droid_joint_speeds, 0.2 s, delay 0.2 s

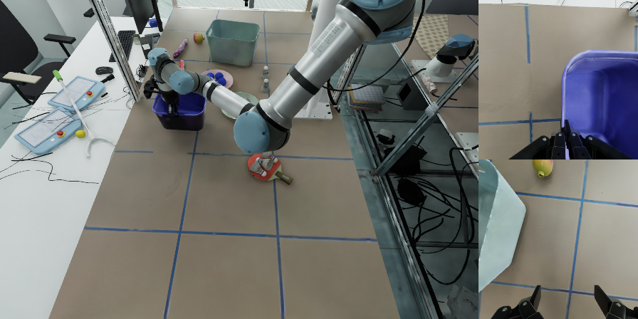R joints 84 -108 115 -93 134 1, 361 -748 228, -4 0 -100, 11 -99 -1, 88. L joints -58 -132 -75 -95 -131 -43, 674 294 169, 0 -6 -100, -3 -100 6, 4. Camera 369 1119 988, 0 -58 -82, -100 -2 1

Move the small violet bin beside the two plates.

[0.00, 0.00, 0.00, 0.00, 0.00, 0.00, 0.00, 0.17, -0.29, 0.14, 0.04, 0.07, 0.06, 1.00]
